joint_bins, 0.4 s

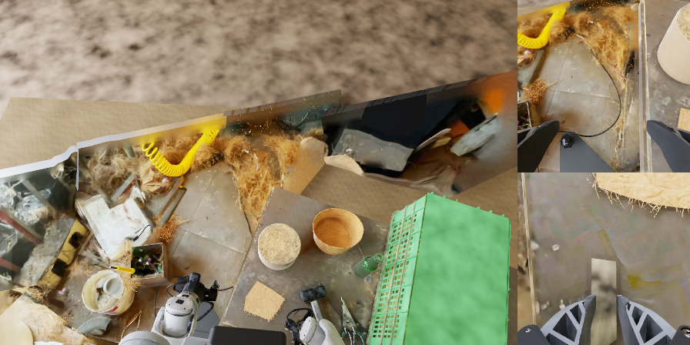R joints -117 -69 71 -87 -44 23 41, 132 -175 16, 7 19 -98, 94 -35 0, 21. L joints 131 -81 -88 -117 -2 39 -4, 264 184 180, 58 -13 -81, -17 -98 3, 82. Camera 59 -8 1447, 46 2 -89, 8 -100 2

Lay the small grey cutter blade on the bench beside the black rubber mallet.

129 128 128 129 129 127 129 116 128 128 128 128 128 128 128 255
